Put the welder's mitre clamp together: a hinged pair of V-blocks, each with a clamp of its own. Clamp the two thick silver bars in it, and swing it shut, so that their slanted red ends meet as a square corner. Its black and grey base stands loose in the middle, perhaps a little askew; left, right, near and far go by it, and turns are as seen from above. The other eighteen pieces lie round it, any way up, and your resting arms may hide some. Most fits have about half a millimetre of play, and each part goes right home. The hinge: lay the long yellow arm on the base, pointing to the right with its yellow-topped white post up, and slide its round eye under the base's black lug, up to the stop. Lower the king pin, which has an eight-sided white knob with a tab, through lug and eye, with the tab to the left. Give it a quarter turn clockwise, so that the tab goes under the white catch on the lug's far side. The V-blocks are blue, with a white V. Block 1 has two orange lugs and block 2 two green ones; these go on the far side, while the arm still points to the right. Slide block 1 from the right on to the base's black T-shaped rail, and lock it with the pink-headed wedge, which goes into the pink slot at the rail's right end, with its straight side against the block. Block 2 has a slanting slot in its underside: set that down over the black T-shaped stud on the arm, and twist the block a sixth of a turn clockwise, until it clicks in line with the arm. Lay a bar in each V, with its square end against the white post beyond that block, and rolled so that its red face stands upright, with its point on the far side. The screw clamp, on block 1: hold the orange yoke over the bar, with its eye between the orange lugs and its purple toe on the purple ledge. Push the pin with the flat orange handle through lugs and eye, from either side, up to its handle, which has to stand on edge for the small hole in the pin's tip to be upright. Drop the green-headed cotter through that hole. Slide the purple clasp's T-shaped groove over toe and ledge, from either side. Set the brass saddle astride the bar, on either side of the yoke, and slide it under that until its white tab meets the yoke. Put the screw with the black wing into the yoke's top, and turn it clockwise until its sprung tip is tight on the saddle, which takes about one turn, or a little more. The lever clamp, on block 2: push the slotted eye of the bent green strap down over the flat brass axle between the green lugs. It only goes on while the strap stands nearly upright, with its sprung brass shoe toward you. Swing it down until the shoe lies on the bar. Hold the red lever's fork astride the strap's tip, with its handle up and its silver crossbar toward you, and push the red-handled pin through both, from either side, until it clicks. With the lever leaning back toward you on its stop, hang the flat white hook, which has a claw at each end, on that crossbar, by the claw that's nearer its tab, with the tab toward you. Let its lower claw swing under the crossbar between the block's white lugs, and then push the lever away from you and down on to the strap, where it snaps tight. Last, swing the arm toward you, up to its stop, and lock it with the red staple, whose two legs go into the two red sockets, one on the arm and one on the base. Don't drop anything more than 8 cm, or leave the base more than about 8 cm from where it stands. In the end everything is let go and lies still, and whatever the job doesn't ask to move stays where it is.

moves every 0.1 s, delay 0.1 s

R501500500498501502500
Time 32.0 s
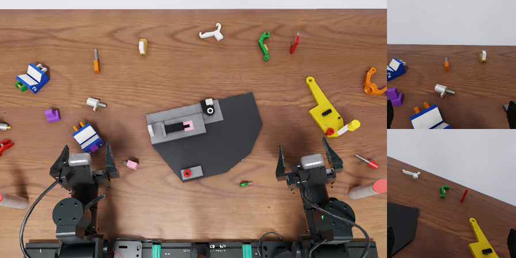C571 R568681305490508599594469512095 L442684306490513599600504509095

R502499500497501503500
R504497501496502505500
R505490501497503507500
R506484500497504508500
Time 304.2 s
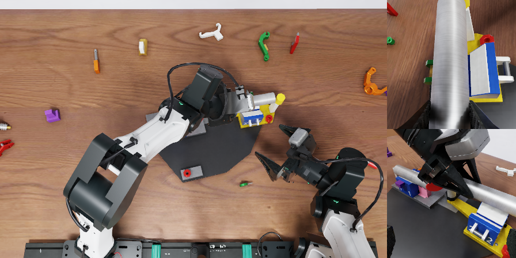C571 R550691310429524566568503573094 L537705340569565533517530406030

L499527492496501503490
L498526492496500503490
L498525491496500503490
L498523491496500503490
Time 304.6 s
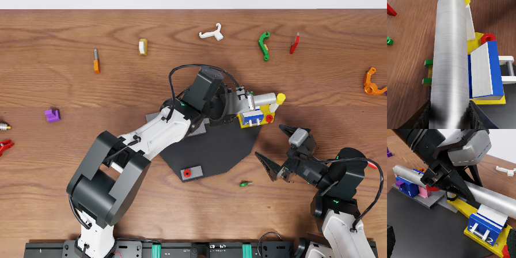C571 R550691310429524566568503573094 L537706340569565533517530406030

L498523491496501503490
L498523491496501503490
L498522491496501503490
L498521490496501503490
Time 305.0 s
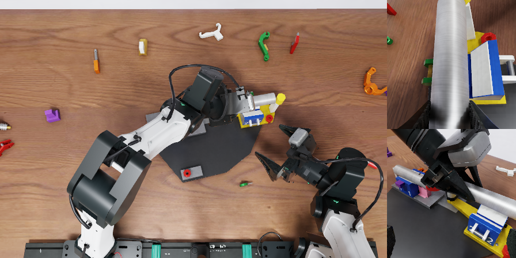C571 R550691310429524566568503573094 L537707340569565533517530406030

L498521490496501503490
L498520490496501503490
L498520490496501503490
L498520490496501503490
L498520490496501503490
L498520490496501503490
L498519491496501503490
L498514493497500502490
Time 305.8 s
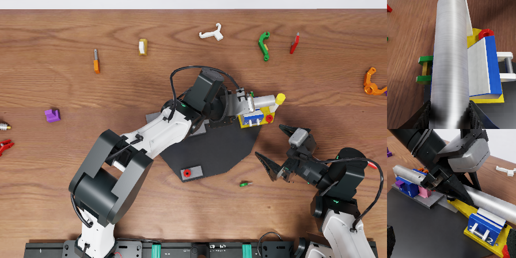C571 R550691310429524566568503573094 L537710339568566531516528405030

L497506497
L497501500
L496501500
L496501500
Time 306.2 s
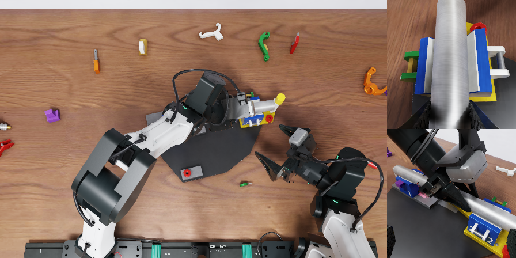C571 R550691310429524566568503573094 L537712338568567530515527405030

L496501500
L496501500
L496501500
L497501500
L497501500500499501516
L497501500500499501516
L497501500500499501514
L496502500
L495502500
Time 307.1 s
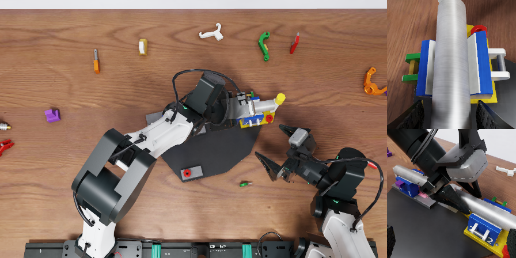C571 R550691310429524566568503573094 L538712338568567530515528405044

L496502500
R504499505498502500500 L494495499
R507498510496504500500 L493488498
R512497517494507501500 L490476497
R516498523493509501500 L488463498501499499500
R520500526490511502500 L479457500501496495500
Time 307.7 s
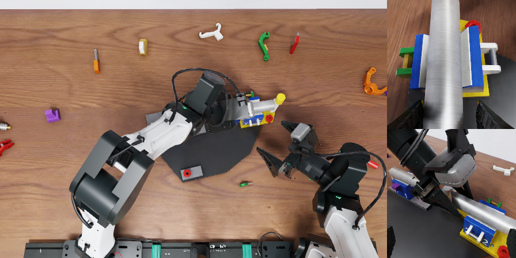C571 R552689314431526567571506570094 L536709335567569528514525404044

R523501528489513502500 L469460499500493493500
R522501526490512501500 L461472498497490493500
R525502527489513501500 L456481496495488493520
R527503528489514501500 L456484492494488491520
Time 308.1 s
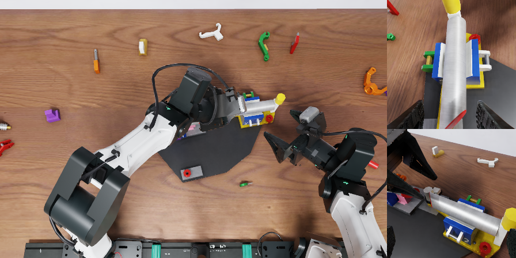C571 R558688322438533571578514561094 L528698334570563532522523405055

R528502530489515501500 L456483491494488491510
R530504529488515502500 L457483489494487490529
R531505529488516502500 L457484486494487489528
R531506528488516502500 L459488484493488490513
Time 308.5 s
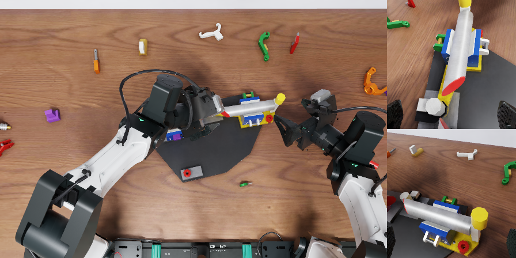C571 R566687331447540575585521548094 L515693329573557538536515408091

R533507528488516502500 L462491484493488490500
R537508530487518502500 L465493484494489490500
R533508525489515501500 L471497487494491493500
R534509524489516501494 L477499490495492494500
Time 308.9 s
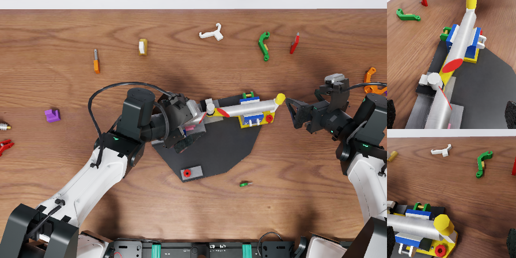C571 R575688340458548577591528532094 L505690324574552542546506411092

R537510524488517501494 L481500492496493495500
R533510521489515501500 L483501493497494497500
R535511521489516501494 L487500497498496498500
R538512521488517501494 L491500501499497499500
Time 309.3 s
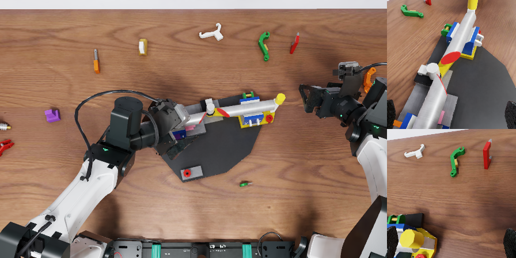C571 R583689346467556576593531518088 L502690321575550543549502413092

R534512518489516501500 L492501502499497500500
R537514517489517500495 L492502502499497501500
R540516518488518500495 L491502502499497501500
R536515515490515500500 L491502502499497501500
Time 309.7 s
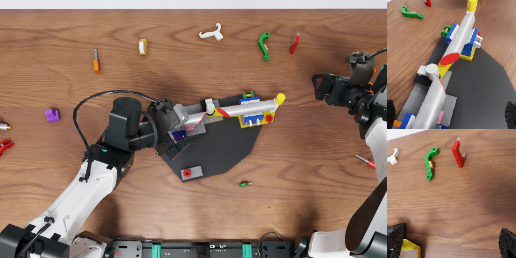C571 R594691353479565573594533498079 L502689321576549543549501413092

R538517514489517500495 L491502502499497501500
R540518513488518500495 L491502502499497501500
R535515512490515500500 L491502502499497501500
R539518509490517499495 L493502501
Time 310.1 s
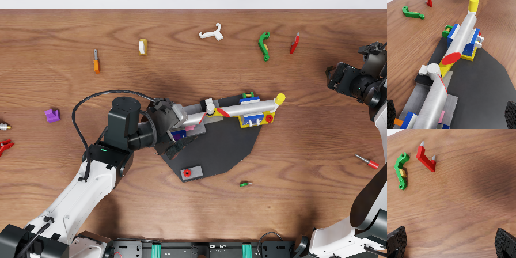C571 R604694357489573568593532480075 L500689321575549544550500414092

R542520509488518499495 L496502500
R536518507490516499500 L498502500
R539521506490517499494 L499502500
R542522504488519499494 L499502500
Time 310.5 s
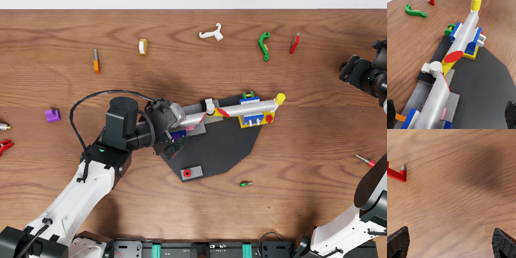C571 R614696360499579561589529464067 L500689321575549545551500414092

R536520504490516499500 L499502500
R539522501489517498495 L499502500
R542524499488519498495 L499502500
R536521500491516498500 L499502500
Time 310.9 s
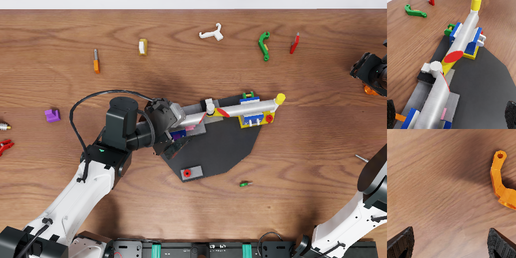C571 R624700362508585552582524448060 L500690321575549544551500414092

R539524496489517497495 L499502500
R540525494488518497495 L499502500
R535522496490515497500 L499501501
R534523492490515496500
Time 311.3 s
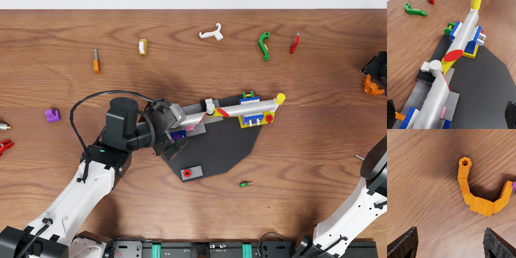C571 R634704361517589542573517434056 L500690321575550544551500414092

R531522491490514497500
R531521492491514496500
R525520492493511497500
R521519491493510497500
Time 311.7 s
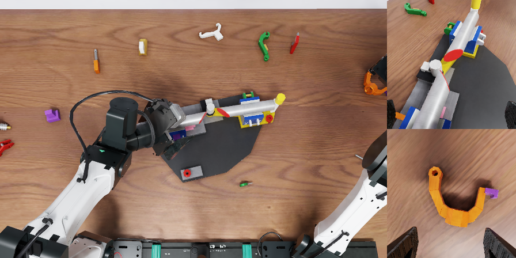C571 R641707360523591533566510425056 L500690321574550544551500414092

R518518492493509498500
R518518493494508498500
R517518493494507498500
R514518492494506498500
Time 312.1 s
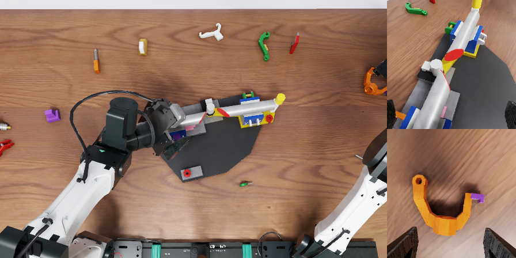C571 R645708359526592529561507421056 L499690321574550545552500414092

R514517492495506498500
R513517492495506499500
R514517492494506499500
R513517493495505499500
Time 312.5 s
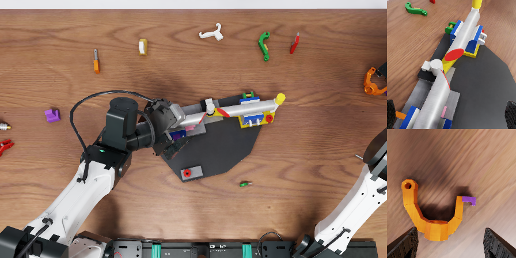C571 R647709358528593525558504419056 L499690321574550545552500414092

R510516494496504499500
R507515494496503499500
R507514495496503499500
R506515495496503499500
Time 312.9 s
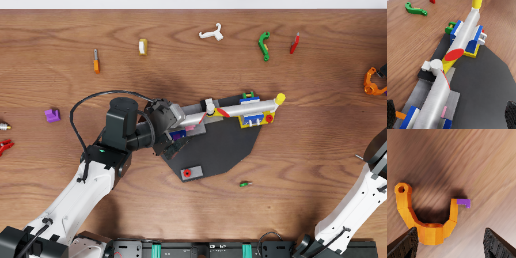C571 R648709358529593524557504418056 L499690321574550545552500414092

R506515495496502499500
R505515495496502500500
R505515495496502500500
R505515495496502500500
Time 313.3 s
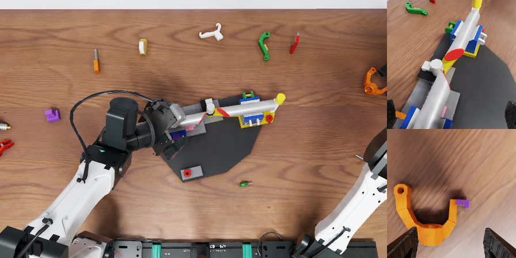C571 R648709358529593524557503418056 L499690321574550545552500414092

R505515495497502500500
R505516495497502500500
R505516495496502500500
R505516495496502500500
R505516495497502500500
R505516495497502500500
R505516495496502500500
R505516495496502500500
R505515495497502500500
R505515495497502500500
R505515495496502500500
R505515495496502500500
R505515495497502500500
R505515495497502499500
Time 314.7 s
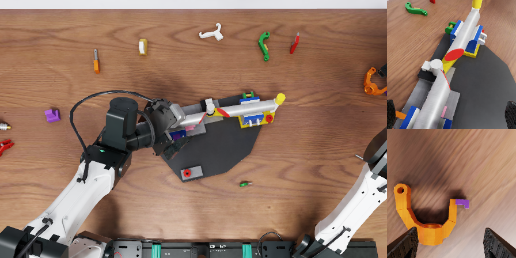C571 R648709358529593524557503418056 L499690321574550545552500414092

R505516495497502500500
R505516494496502500500
R504516494496502500500
R504516494496502500500
R507523495496502500500
R509529496496502500500
R510534497496502500500
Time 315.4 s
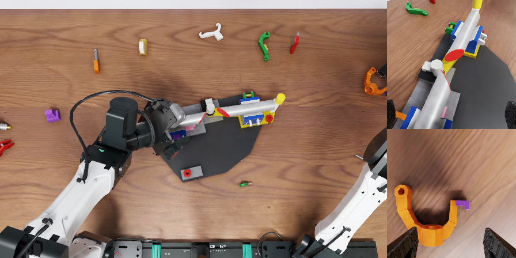C571 R649710359530592525557504418056 L499690322574550545552500414092

R510535496495502500500
R509532495495502500500
R508528495496501500500
R509525496497501499500
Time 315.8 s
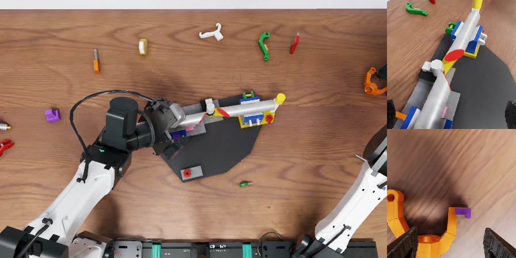C571 R650716359529593523556503417056 L499690322574550545552500414092

R509524496497501499500
R507527494495501500500
R506529493495501501500
R506528494495501500500
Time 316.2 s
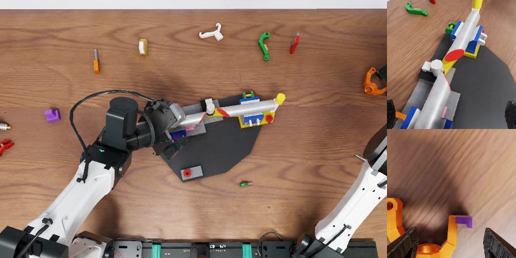C571 R651718360530592524556503417056 L499690322574550545552500414092

R507522495496501500500
R506519495496501500500
R506517495497501499500
R506515495497501499500
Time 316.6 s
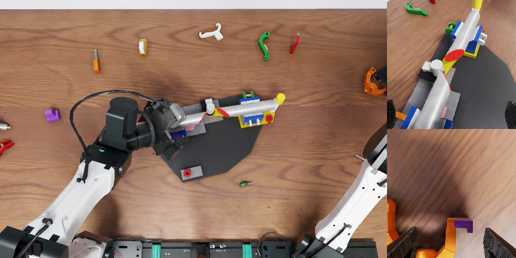C571 R651719360530593523556503417056 L499690322574550545552500414092

R505515494497501500500
R505516493496501500500
R505516493496501500500
R504516493496501500500
R504516493496501500500
R504516493496501500500
R504516493496501500500
R504516493496501500500
R504515494496501500500
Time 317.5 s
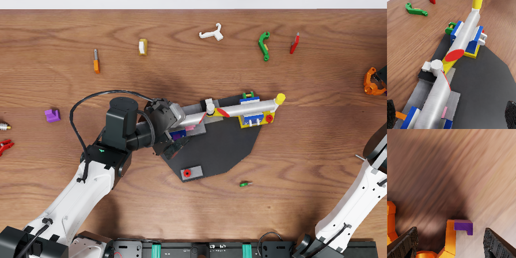C571 R652720360530593523556503417056 L499690322574550545552500414092

R503511495
R502505498
hold
hold
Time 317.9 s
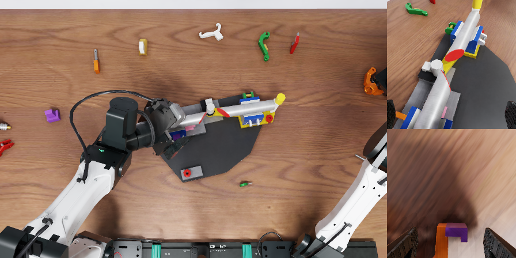C571 R652723358530593520555501416056 L499690322574550545552500414092

hold
R501499500500500499460
R501499500500499499460
R501499500500499499466
R500499500500499500476
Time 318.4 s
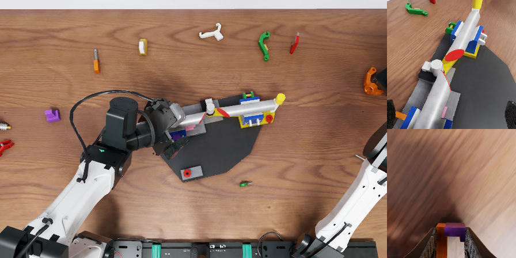C571 R653723358530593520555500416024 L499690322574550545552500414092

R500499500500500500476
R500499500500500500476
R500491500 L501494502498499500500
R500484500 L502488506496498499500
R500471502 L503479510494496498500
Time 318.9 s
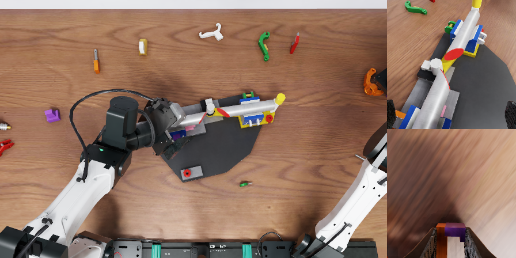C571 R652723357529594518555499416024 L500689322574551544552499414092

R500459505503499499490 L504474512491494496500
R483454511505497500490 L504468513487492495500
R466451516507495502490 L504464514484490494500
R456451516508494504490 L504466513484490494500
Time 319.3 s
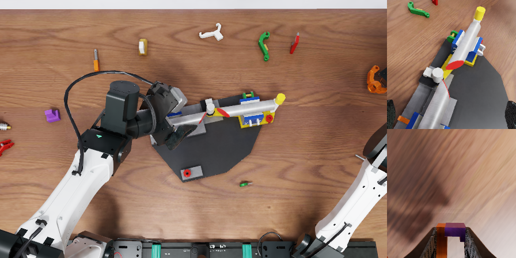C571 R650718356526595514555497417024 L501679326573555541556486419092

R450443522511493505490 L503470511485490495500
R450439522513493505490 L502475508485490495500
R465448517512496504490 L502484506489492496500
R466452513511497504490 L501486505490492496500
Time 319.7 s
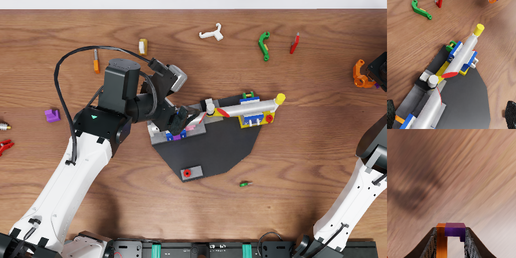C571 R636709360520596519561503421024 L502669329572557539562473426092

R461454510509496505490 L501487504487492497500
R455451510510495506490 L501484505486491497500
R462454511510496505490 L502486505491493497500
R460454509510495506490 L501488504490492497500
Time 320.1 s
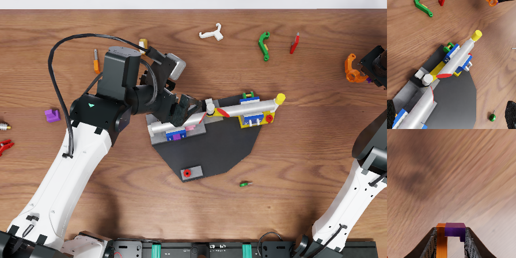C571 R627704362515596522564507424024 L502664330571560537566463435092

R457456506509495507490 L501490503487491497500
R453454506509495508490 L501488505486490497500
R460457506510496506490 L501491504490492498500
R458456505510495507490 L502493503490492498489
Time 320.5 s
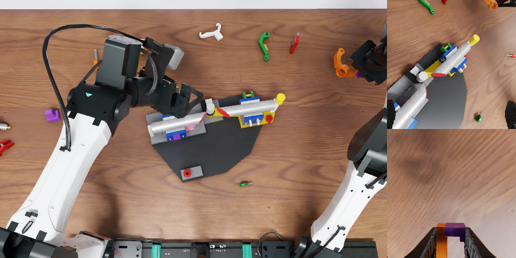C571 R617699362509597523567511426024 L502661331569563534570454445092

R456456502509495508490 L501494503488491498489
R450457498507494509490 L502492503487490497494
R458463500507495508490 L502494503490493498500
R457462500508495508490 L502495502490492498487
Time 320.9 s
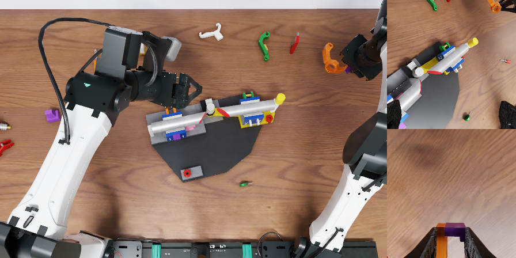C571 R607694362502597524569516430024 L502658331568566532573447456082

R455460497508495509490 L503496503488492498487
R450458494507494510490 L503495503486490498494
R458462495507495509490 L503497503490492498500
R456465494506495509490 L502497502490492498487
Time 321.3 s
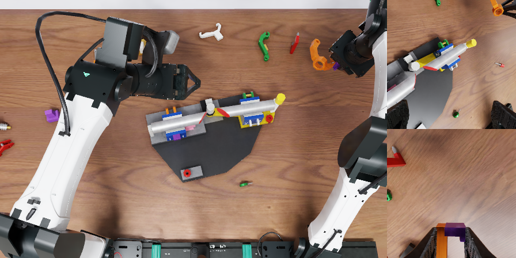C571 R596689362495596526572522434024 L502656332567569530575441469069

R454466492506495510490 L502498501488491499487
R448464489505494511490 L503497502487490499494
R457466490506495510490 L503499502490492499500
R456468488505495510490 L503499502490492499488
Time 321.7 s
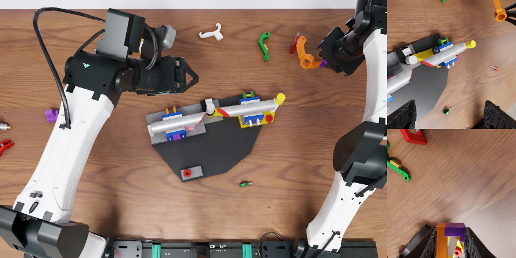C571 R585684361487596526573527437024 L502655333565571527576438482057

R454470486504495511490 L502499501488491499488
R448471483502494512490 L503498502487490499494
R456473485503494511490 L502499502490492499500
R456473484503494511490 L502499501490491499487
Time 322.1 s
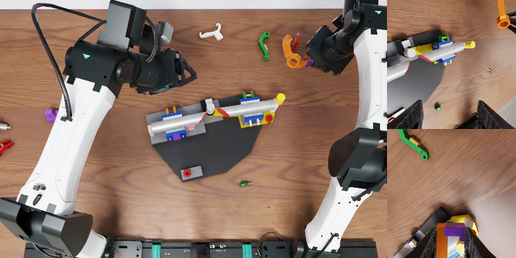C571 R574681359479595525574532441024 L502653333564573524576435495046

R455472481503494512490 L502499500488491499487
R450471478502494513490 L502498500487489499494
R457473481502495511490 L503500501490492500500
R456474480502495511490 L502500499490492500500
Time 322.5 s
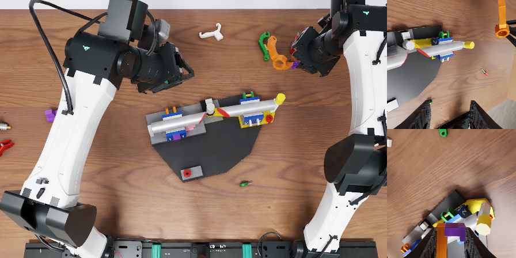C571 R564678356472593523575537445024 L502652333562575521575435509033

R455476477501495512490 L502499499490492500500
R450475474500494513490 L502498499489491500500
R459475479501495511490 L502499499492493500500
R459476477501495511490 L502500499492493500500
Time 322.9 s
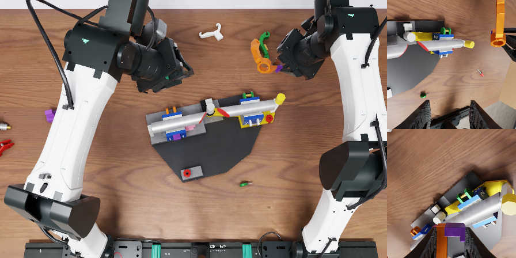C571 R553675352464591520575541448024 L501651333561577519574436520033

R457477473500495512490 L501501497492493501500
R451476469499493513490 L502500498491493501500
R460476476501494511490 L502501498494495501500
R461477474501495511490 L502501499495495501500
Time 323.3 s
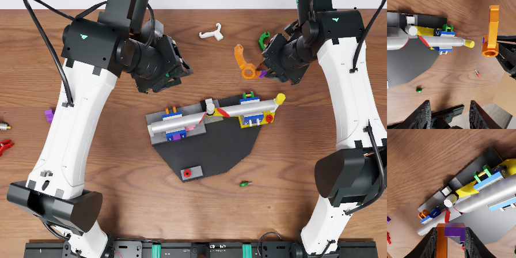C571 R542674347458589516575544451024 L501649333560578517573437529033

R460480470499495512490 L502501497494496501500
R456480467499494512490 L502501497494496501500
R462479473500495511490 L503502498495496501500
R467480474499496511490 L503503498496497501500
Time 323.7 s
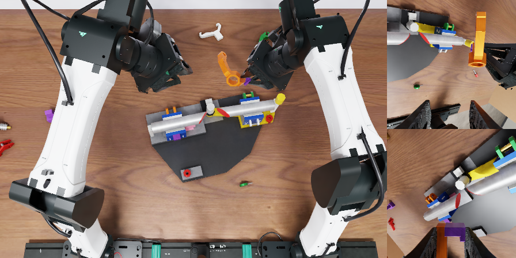C571 R533673341452587511575547453024 L501648332560579516571439534033

R471481475499496510490 L503503498496497501500
R472482475499496510490 L503503498496498501500
R473482476500496509490 L503503497496498501500
R477482477500497509490 L503503498496498501500
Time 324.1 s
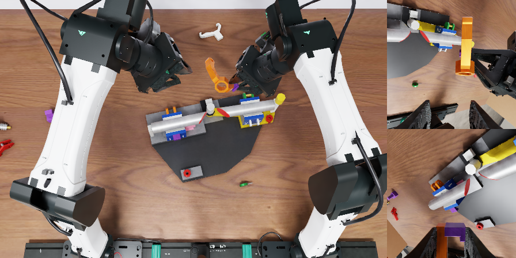C571 R527673337449585507574548453024 L501648332559579515571440537033

R482482480501498508490 L503503498497498501500
R484482482501498508490 L503504499
R484482482501497507490 L503505498
R484483481501497507490 L503504498
